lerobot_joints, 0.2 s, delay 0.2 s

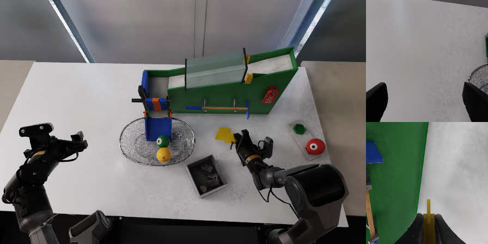R joints 23 106 -22 3 -51 90, 358 -176 69, 83 26 -49, -46 -15 -87, 12. L joints 36 49 -41 -30 44 36, 243 391 266, 75 17 -64, 22 -97 0, 81. Camera 3 0 875, 46 5 -89, 6 -100 -2
{"right_j1.pos": 23.2, "right_j2.pos": 105.9, "right_j3.pos": -22.2, "right_j4.pos": 3.5, "right_j5.pos": -50.9, "right_j6.pos": 90.1, "right_grip.pos": 12, "left_j1.pos": 36.3, "left_j2.pos": 49.2, "left_j3.pos": -41.1, "left_j4.pos": -30.0, "left_j5.pos": 43.8, "left_j6.pos": 35.9, "left_grip.pos": 81}

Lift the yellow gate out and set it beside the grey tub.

{"right_j1.pos": 24.2, "right_j2.pos": 109.0, "right_j3.pos": -21.7, "right_j4.pos": 3.8, "right_j5.pos": -52.3, "right_j6.pos": 90.4, "right_grip.pos": 0, "left_j1.pos": 36.3, "left_j2.pos": 49.2, "left_j3.pos": -41.1, "left_j4.pos": -30.0, "left_j5.pos": 43.8, "left_j6.pos": 35.9, "left_grip.pos": 81}
